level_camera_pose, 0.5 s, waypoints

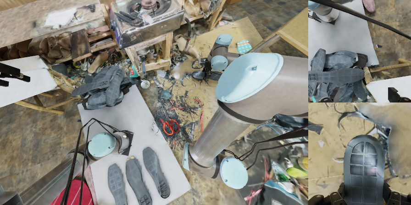R 343 727 504, 1 100 -3, 7 3 100, 69. L -582 298 223, -3 98 17, -98 0 -17, 88. Camera 802, -9 93 36, 100 9 0
R586682376501600497507503600069 L355574306497598517402500483088

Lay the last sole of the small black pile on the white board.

R545678367502600498459503591028
